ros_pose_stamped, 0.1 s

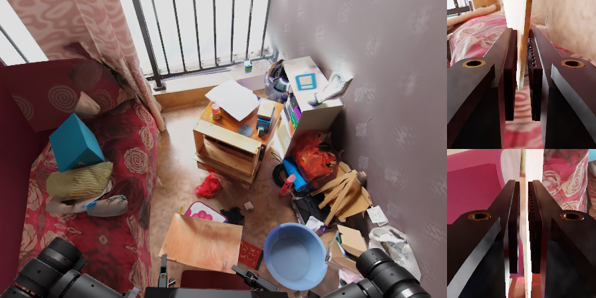R 142 -69 -147, 50 83 -24, 33 7 94, 5. L 179 281 -145, 90 17 -39, -41 8 -91, 7. Camera -23 -14 1194, 54 1 -84, 3 -100 0
right_pose: {position: {x: 0.1418, y: -0.0693, z: -0.1472}, orientation: {x: 0.303, y: 0.727, z: 0.609, w: 0.090}}
right_gripper: {position: 0.0051}
left_pose: {position: {x: 0.1785, y: 0.2806, z: -0.1449}, orientation: {x: -0.599, y: 0.581, z: -0.316, w: 0.451}}
left_gripper: {position: 0.0070}

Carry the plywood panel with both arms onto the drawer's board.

right_pose: {position: {x: 0.1493, y: -0.0707, z: -0.1194}, orientation: {x: 0.321, y: 0.705, z: 0.630, w: 0.063}}
right_gripper: {position: 0.0000}
left_pose: {position: {x: 0.1903, y: 0.2775, z: -0.1160}, orientation: {x: -0.567, y: 0.587, z: -0.317, w: 0.483}}
left_gripper: {position: 0.0004}
